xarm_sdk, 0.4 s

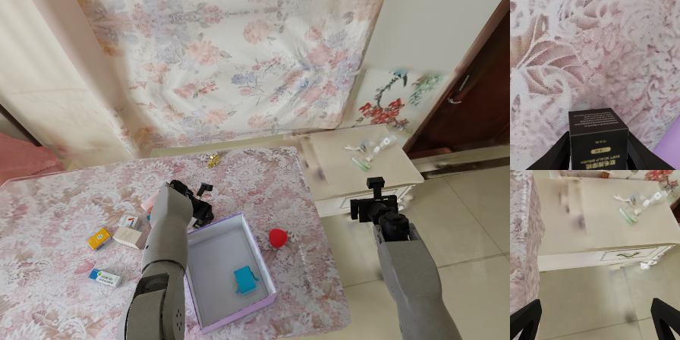R 587 -295 196, 77 -9 -64, 2 -99 16, 89. L 611 276 27, 6 -34 -94, -46 -84 27, 41. Base. Camera 158 61 936, 60 2 -80, 2 -100 -2
right.set_servo_cartesian([587.5, -295.4, 196.5, 165.8, -49.1, 12.1])
right.set_gripper_position(843)
left.set_servo_cartesian([610.9, 276.5, 27.2, 163.7, -11.9, -25.3])
left.set_gripper_position(385)
base.move(0.0, 0.0, 0.0)

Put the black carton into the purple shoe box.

right.set_servo_cartesian([587.4, -295.4, 196.4, 165.8, -49.0, 12.1])
left.set_servo_cartesian([607.4, 264.4, 73.7, 162.3, -12.3, -27.0])
left.set_gripper_position(286)
base.move(-0.1, 0.2, 0.0)
